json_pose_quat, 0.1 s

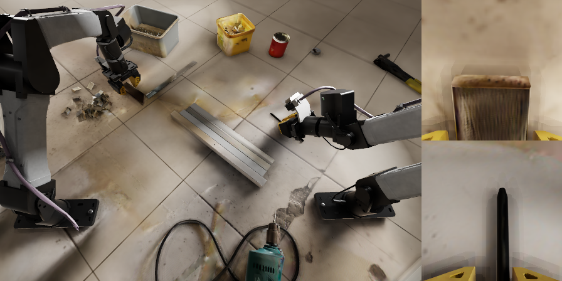R 275 -266 13, 57 46 -68, 61 -79 -3, 18. L 449 294 15, -5 1 -100, 76 -65 -4, 43. Camera -82 -1 552, 48 -2 -88, -3 -100 1
{"right": {"position": [0.275, -0.266, 0.013], "rotation": [0.141, -0.868, -0.293, -0.374], "gripper": 0.018}, "left": {"position": [0.449, 0.294, 0.015], "rotation": [0.016, -0.908, -0.419, 0.019], "gripper": 0.043}}

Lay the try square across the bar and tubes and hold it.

{"right": {"position": [0.276, -0.268, 0.051], "rotation": [0.137, -0.862, -0.291, -0.392], "gripper": 0.027}, "left": {"position": [0.454, 0.291, 0.059], "rotation": [0.002, -0.910, -0.415, 0.004], "gripper": 0.051}}
